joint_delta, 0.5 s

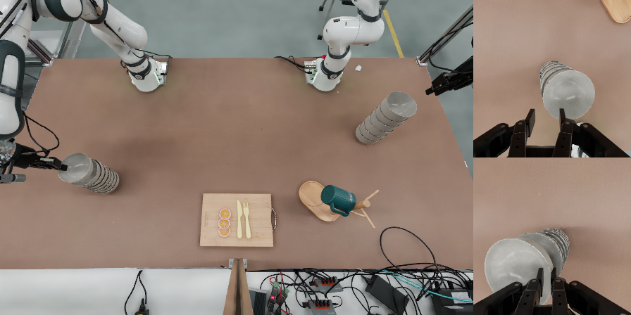R joints -20 21 0 -93 14 107 -23, 616 -682 255, -3 24 -97, -1 -97 -24, 15. L joints -2 -23 35 -123 5 97 27, 340 771 358, -6 -19 -98, 4 -98 19, 41. Camera 875 6 1047, -35 0 -94, 0 100 0

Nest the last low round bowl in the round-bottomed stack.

R489525505520515502461485 L500500500499500503500501
